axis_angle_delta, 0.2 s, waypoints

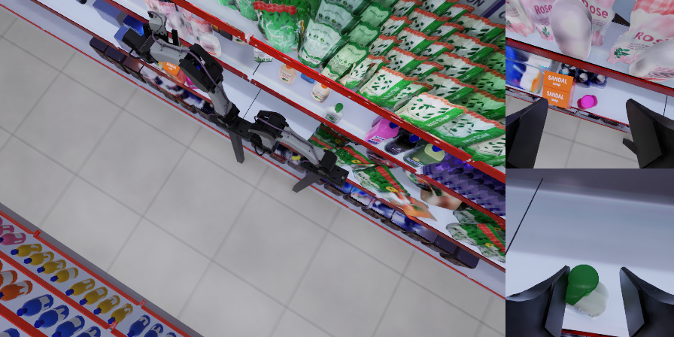R 170 63 144, 99 4 -15, 5 -100 6, 54. L 157 605 476, 86 20 -48, 23 -97 2, 86. Camera -335 -48 1588, 15 8 -99, 46 -89 0

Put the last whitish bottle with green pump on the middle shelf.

right position: 0.6 1.0 -1.3; rotation: 0.84 0.38 0.39 2.3; gripper: 5.2
left rotation: 0.14 -0.82 -0.55 0.1; gripper: 8.7
